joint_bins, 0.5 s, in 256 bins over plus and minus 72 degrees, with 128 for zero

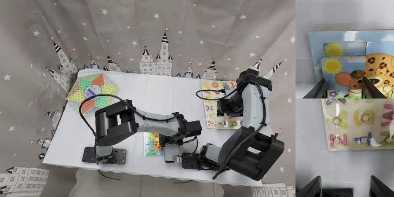R joints -21 75 62 -76 0 -22, 190 -305 135, 0 0 -100, 0 -100 0, 54. L joints -76 105 65 -53 -1 98, 76 -64 21, -1 5 -100, -10 99 5, 39. Camera -120 20 827, 47 3 -88, 6 -100 0

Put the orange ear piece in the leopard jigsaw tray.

128 128 128 128 128 128 143 128 128 128 129 128 128 92
